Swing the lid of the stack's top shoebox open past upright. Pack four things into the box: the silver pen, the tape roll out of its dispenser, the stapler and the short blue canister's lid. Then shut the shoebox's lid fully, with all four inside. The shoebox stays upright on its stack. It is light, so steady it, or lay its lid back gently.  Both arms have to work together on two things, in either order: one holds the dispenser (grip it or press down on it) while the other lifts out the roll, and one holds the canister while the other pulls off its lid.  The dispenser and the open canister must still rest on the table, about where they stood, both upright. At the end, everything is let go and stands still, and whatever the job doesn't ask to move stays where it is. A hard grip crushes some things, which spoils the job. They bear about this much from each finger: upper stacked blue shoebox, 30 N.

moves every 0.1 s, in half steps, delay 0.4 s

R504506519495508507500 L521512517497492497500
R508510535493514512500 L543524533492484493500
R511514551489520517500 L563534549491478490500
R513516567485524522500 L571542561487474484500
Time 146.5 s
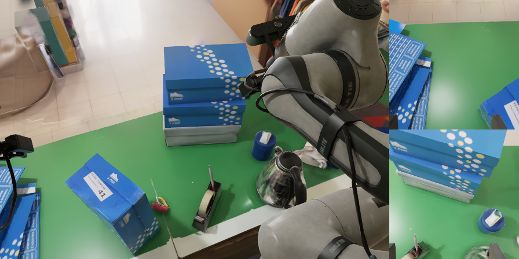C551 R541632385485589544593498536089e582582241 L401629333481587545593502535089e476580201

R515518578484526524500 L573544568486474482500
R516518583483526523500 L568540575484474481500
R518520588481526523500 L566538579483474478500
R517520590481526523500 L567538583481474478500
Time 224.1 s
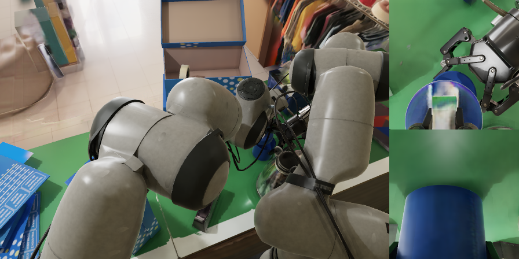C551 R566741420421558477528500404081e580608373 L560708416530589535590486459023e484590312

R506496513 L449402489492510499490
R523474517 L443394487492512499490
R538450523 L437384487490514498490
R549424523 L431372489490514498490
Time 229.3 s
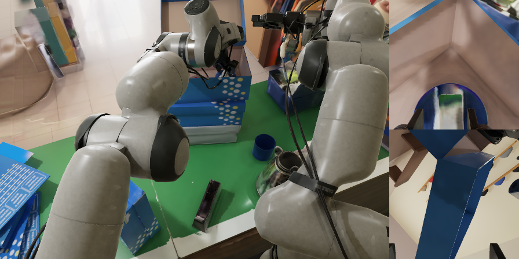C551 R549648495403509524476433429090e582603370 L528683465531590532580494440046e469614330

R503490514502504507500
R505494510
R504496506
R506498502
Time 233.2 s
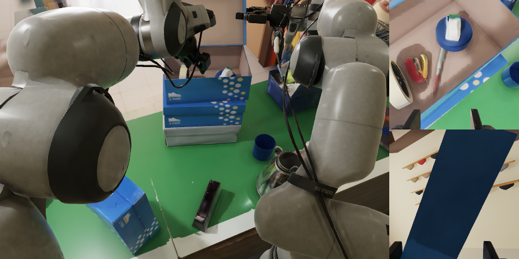C551 R535640494402504520480473406079e578599370 L499651428529591531581494441052e453564294

R502482439538488491500 L458486418503504497506
R501484441538488491500 L461486423503504497500
R502486439538488491495 L461484423503504497500
R503486437538488491495 L458484424504504495500
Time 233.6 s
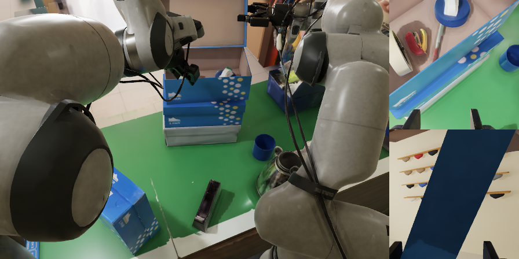C551 R536637490402504517483491402079e578596368 L491651415529591531581494441054e452559283

R502488439537488493500 L459484429504502495500
R502488432541488492500 L473484451504502495500
R503490424546486492500 L490482475506504496500
R501494417552486492500 L506482496504504495500
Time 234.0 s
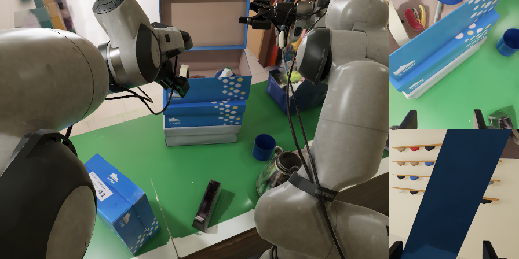C551 R536635485401504513488509401074e579593366 L484651403529591530580494441058e451555271

R503496413554486493500 L512484509504504495500
R502498411553486495500 L512486513504504495500
R500500408553486495500 L513486516504504495500
R502510404555486495500 L511486515504504495500
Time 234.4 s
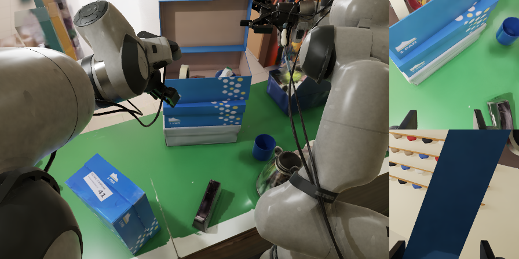C551 R536633478400504508494530405074e579590364 L479651396528591530581495441058e451554263

R501516400555486497500 L510488514
R503522396555486497500 L508490512
R504526394554486499500 L505494508
R503530401552488498500 L504500506
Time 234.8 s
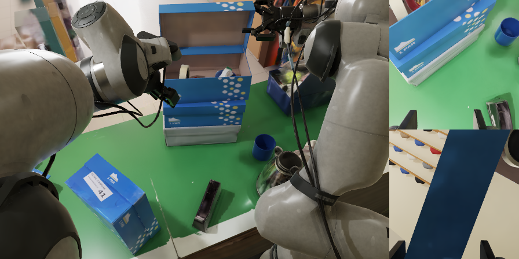C551 R537633469400504502500554416074e579586361 L480650396530590531580494441058e451554262

R504530410547490501500 L503504503
R504528420540490500500 L501506503
R504516439530494501500 L501506503
R503512446526494499500 L501504503
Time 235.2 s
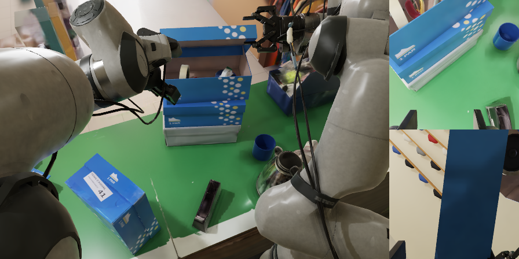C551 R537638457400504497505574433074e580583358 L480648397531589532580494440058e451554263

R504510450522494498500
R504510450522494498500
R504508455520496499500
R506506457517496500500
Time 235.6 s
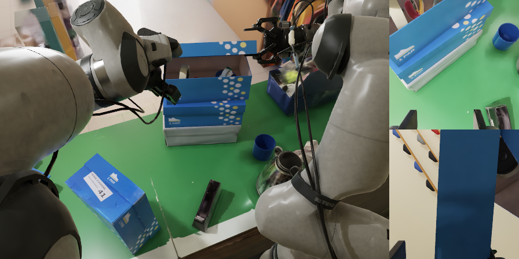C551 R537642451400504495506583445074e580581356 L481649397531590532580494440058e451554263

R506506457517496500500
R507506458518496498500
R507506460516496497500
R505500463513496499500
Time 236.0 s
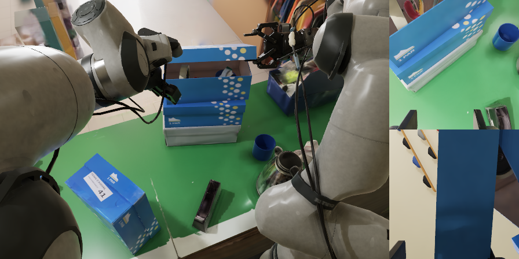C551 R537644448400504494507587452074e580580356 L481649398531590532580494440058e451554264

R506496468510496497500
R504494472507498498500
R504494474507498498500
R504494474505498498500
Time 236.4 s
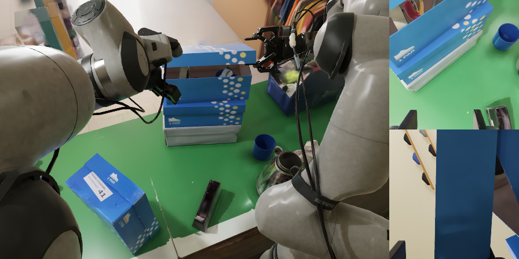C551 R538646445400504493507590456074e580580355 L481649398531590532580494440058e451554264

R504494474505498498500
R504494478
R504494484
R501498492
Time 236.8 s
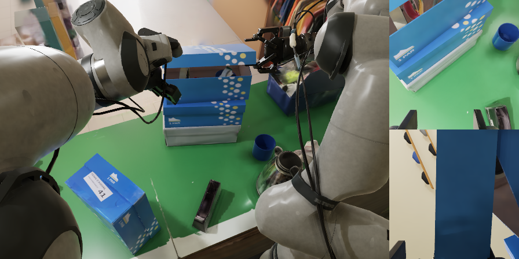C551 R538646445400504493507590458074e580579355 L481649397531590532580494440058e451554264

hold
hold
R499504504
R500502504
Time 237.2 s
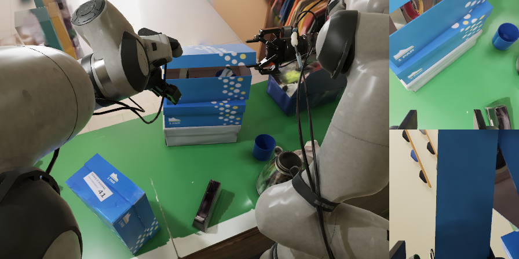C551 R538645442400505492508591459074e580578353 L481649397531590532579494440058e451554264

R500502504
R500502504
R500502504
R500502504
R500502504
R500502504
R501514498506500500500
R502524490510498502500
R503536486513498501500
R503542482515500501500
R504544484512500502500
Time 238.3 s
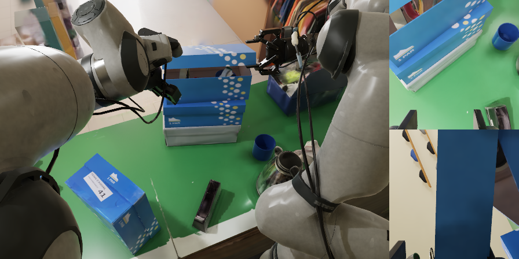C551 R538645441400505492508591460074e580577353 L481649397531590532579494440058e451554264

R505546487512502502500
R504548489513502501500
R504550491513502501500
R503550493513500501500
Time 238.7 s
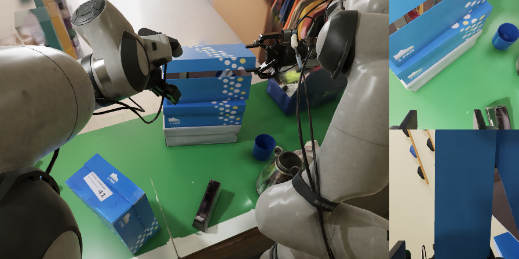C551 R538650439401505491508594466074e580578354 L481649397531590532579494440058e451554264

R505552493513500501500
R509552486513500501500
R512554479513502501500
R534540468515502501500
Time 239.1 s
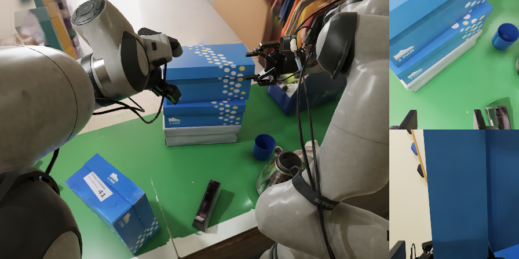C551 R538656437401505491507596472074e581580355 L481649397531590532579494440058e451554263

R548526463515502501500
R549514467513502501500
R550500474510502502500
R544492480506500500500
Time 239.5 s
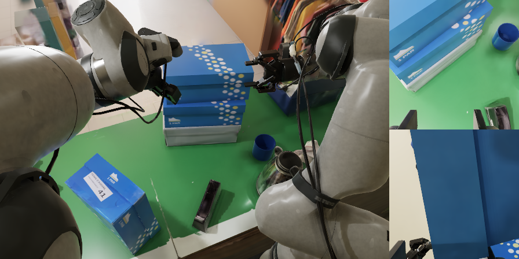C551 R540663435401505491507597478074e583582356 L481649397531590532579494440058e451554263

R536488484
R533486487
R528486489504498501500
R525486490
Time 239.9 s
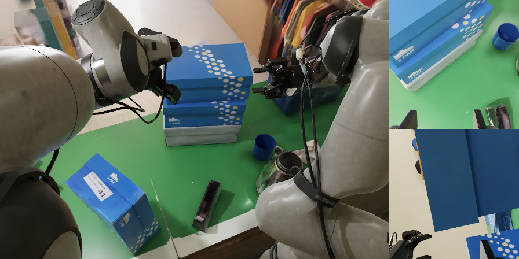C551 R547665431400505492506598484074e585582355 L481649397531590532579494440058e451554263

R524488492
R524490492
R524490492
R520492493
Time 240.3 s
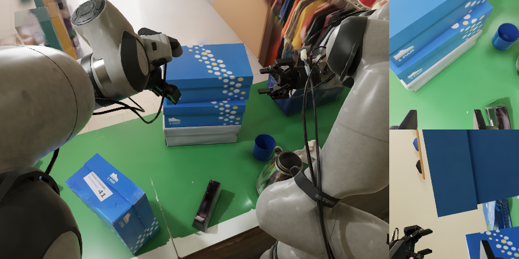C551 R551664430400505492506599484074e587582355 L481649397531590532579494440058e451554263

R515492495
R510494495
R508496497
R506496496
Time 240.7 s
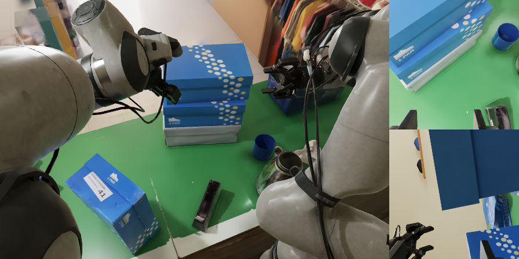C551 R554663429400505493506599485074e587582354 L481649397531590532579494440058e451554263

R506496496
R505496498
R504498500
hold
hold
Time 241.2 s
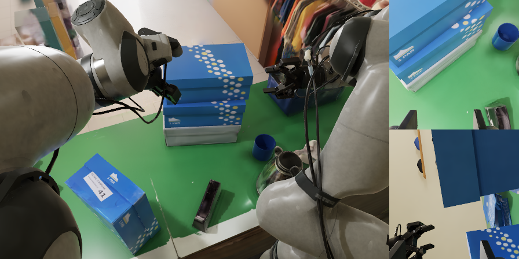C551 R554662429400505492506599485074e588582354 L481649397531590532579494440058e451554263

hold
hold
hold
hold
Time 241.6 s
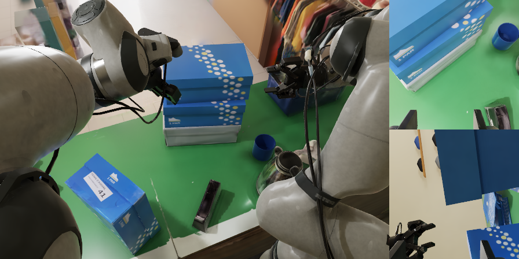C551 R555662429400505492506599485074e588582354 L481649397531590532579494440058e451554263

hold
hold
hold
hold
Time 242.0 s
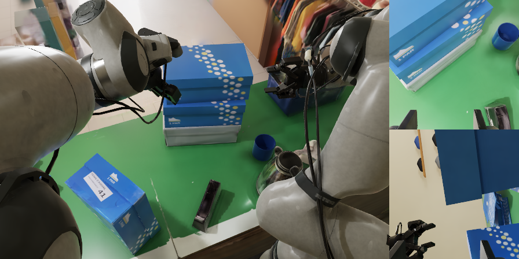C551 R555662429400505492506599485074e588582354 L481649397531590532579494440058e451554263

hold
hold
hold
hold
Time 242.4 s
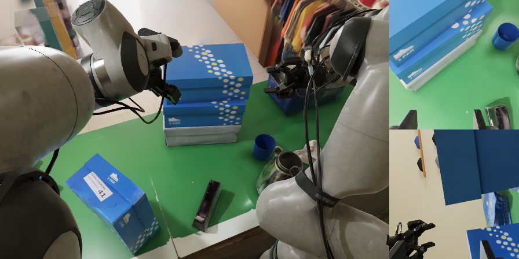C551 R555662429400505492506599485074e588582354 L481649397531590532579494440058e451554263

done
